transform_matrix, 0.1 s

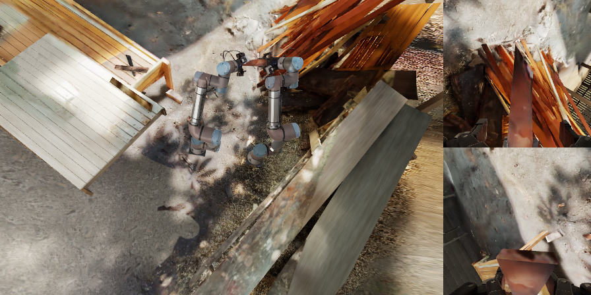R 424 -102 475, 38 71 -60, -70 -21 -69, 52. L 369 7 497, 70 -46 -55, 68 21 70, 87. Camera -804 84 1822, 37 -1 -93, 16 -98 8
right matrix: 0.608 -0.696 0.381 0.424 -0.677 -0.205 0.707 -0.102 -0.414 -0.688 -0.597 0.475; gripper: 0.052
left matrix: 0.207 0.681 0.702 0.369 0.865 0.208 -0.456 0.007 -0.457 0.702 -0.546 0.497; gripper: 0.087

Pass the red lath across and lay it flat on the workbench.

right matrix: 0.591 -0.706 0.390 0.426 -0.689 -0.191 0.699 -0.108 -0.419 -0.682 -0.600 0.475; gripper: 0.012
left matrix: 0.207 0.682 0.702 0.369 0.865 0.207 -0.456 0.006 -0.457 0.702 -0.547 0.497
